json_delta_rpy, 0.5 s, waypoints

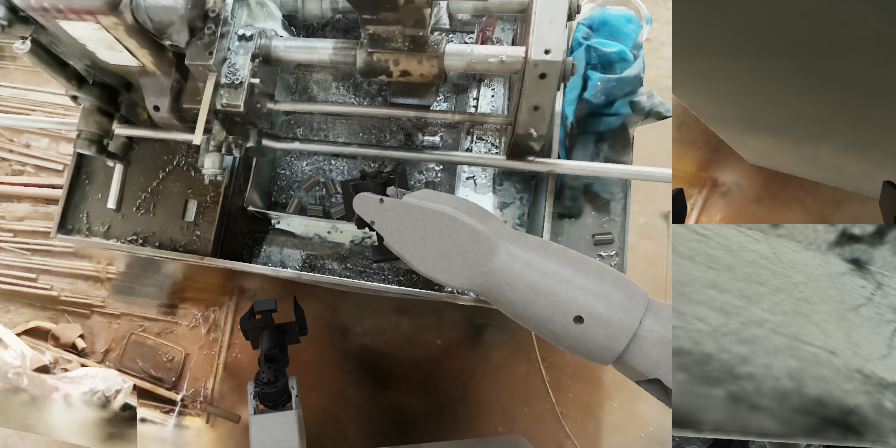R 739 16 47, 31 7 -95, -1 100 7, 33. L 603 295 -204, 78 11 -61, 1 -99 -16, 89. Base. Camera 496 -55 882, 23 17 -96, -13 -97 -20

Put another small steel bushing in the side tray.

{"right": {"position": {"x": 2.4, "y": 0.2, "z": -1.5}, "rotation": {"roll": -0.1, "pitch": -0.2, "yaw": 0.0}, "grip": 0.09}, "left": {"rotation": {"roll": 0.0, "pitch": 0.1, "yaw": 0.0}}}
